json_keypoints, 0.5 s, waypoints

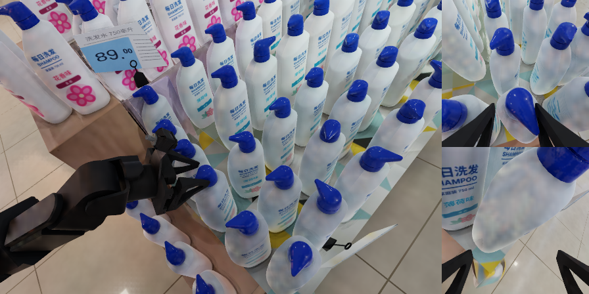R 444 -229 135, 80 0 -60, 29 -87 39, 99. L 562 -1 231, 65 -45 -61, -57 -82 0, 47. Camera 440 -205 597, 43 42 -80, 46 -86 -21
{"right": {"points": [348.0, -228.4, 207.1, 426.2, -176.6, 111.4, 461.4, -280.5, 158.3]}, "left": {"points": [484.1, 52.9, 304.0, 543.3, -28.7, 230.9, 581.2, 25.9, 230.8]}}

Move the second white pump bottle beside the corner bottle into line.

{"left": {"points": [478.4, 58.4, 312.8, 533.1, -28.4, 239.2, 578.1, 35.9, 238.7]}}
